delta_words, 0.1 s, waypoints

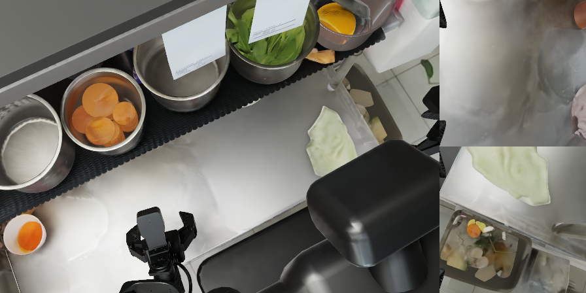R 463 1168 322, -31 91 27, 65 0 76, 94. L -142 1164 112, -17 79 58, 96 0 28, 94. Camera 1273, 0 97 24, 100 0 0

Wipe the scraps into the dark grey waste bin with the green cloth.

R right 1 near 3 tipaway 0 open 1 L right 0 tipnear 1 close 1
